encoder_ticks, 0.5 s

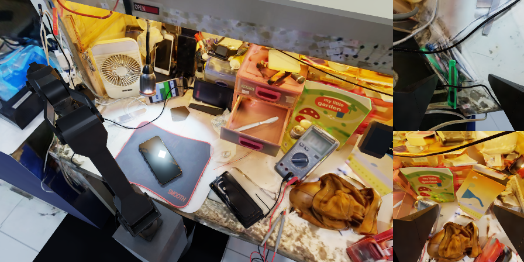R joints 1 69 74 -45 0 -1, 348 -225 280, 77 1 -63, 2 -100 1, 86. L joints 70 111 83 -49 7 94, 160 613 59, 19 17 -97, -39 -89 -24, 79. Camera -95 4 720, 50 30 -81, 49 -87 -2
2060,2827,2893,1537,2049,2040,86,2847,3307,2998,1487,2130,3113,79

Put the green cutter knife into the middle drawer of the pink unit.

2060,2827,2893,1537,2049,2040,86,2845,3337,2975,1539,2124,3095,74
